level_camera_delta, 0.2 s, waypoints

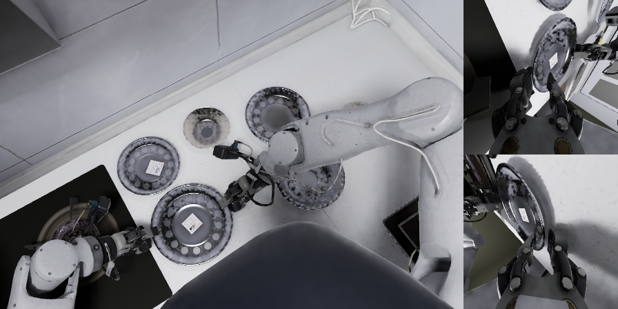R -16 916 234, -64 68 -35, 60 73 32, 23. L -200 895 153, 62 69 38, 62 -72 30, 25. Camera 938, 0 93 38, 100 0 0

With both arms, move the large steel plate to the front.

R500500501500500500501 L499502497499500500499
